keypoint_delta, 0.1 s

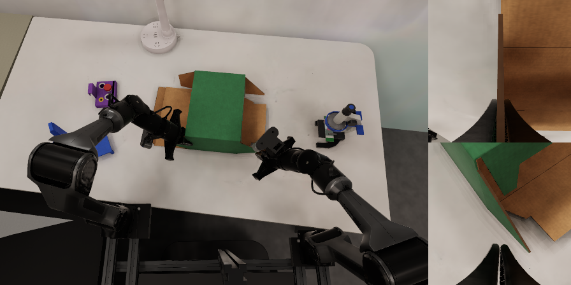R 144 782 244, -42 83 37, 70 3 72, 0. L -83 808 296, 57 82 -7, 11 1 99, 3. Camera 878, 0 94 34, 100 0 0

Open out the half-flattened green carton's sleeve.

R496499490506502502507501502 L498498498500498494502498503
